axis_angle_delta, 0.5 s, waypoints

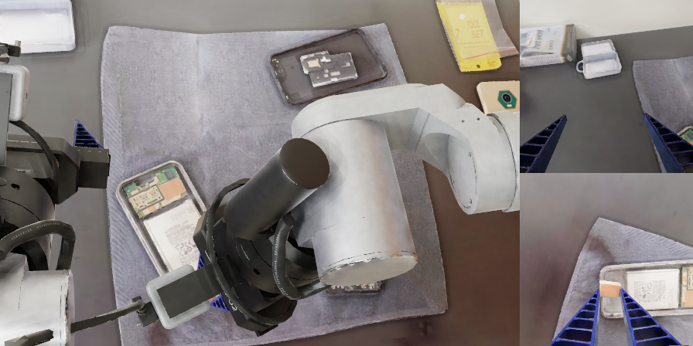R 270 59 38, -9 24 -97, 93 36 1, 28. L 441 234 97, 81 -9 -58, -12 -99 -1, 103. Camera 157 194 705, 32 -29 -90, -15 -96 25

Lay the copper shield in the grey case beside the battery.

right position: 0.1 1.2 -0.4; rotation: -0.01 0.00 1.00 2.4; gripper: 1.8
